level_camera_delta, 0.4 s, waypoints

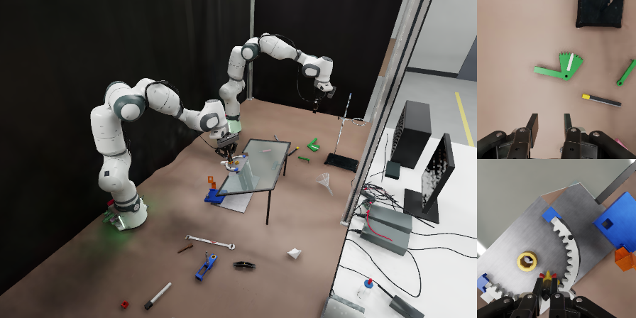R -50 913 1232, 23 97 -9, -88 17 -44, 12. L 529 839 1695, -4 100 4, -45 1 -89, 34. Camera 1122, 0 60 80, 100 0 0

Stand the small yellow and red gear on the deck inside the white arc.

R496501500500500500488 L500500500500501499499
